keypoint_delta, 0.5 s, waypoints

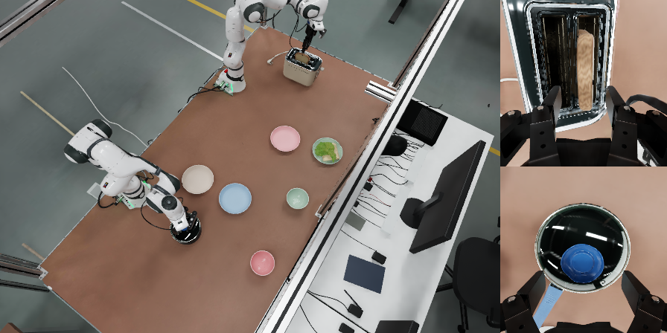R -339 1723 477, 0 100 0, -29 0 -96, 88. L 401 1639 1681, -17 95 -25, -47 -30 -83, 50. Camera 1895, 1 90 43, 100 -2 0

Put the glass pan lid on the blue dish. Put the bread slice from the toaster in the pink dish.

R500544500501500501500500501 L491545487502497494507501501
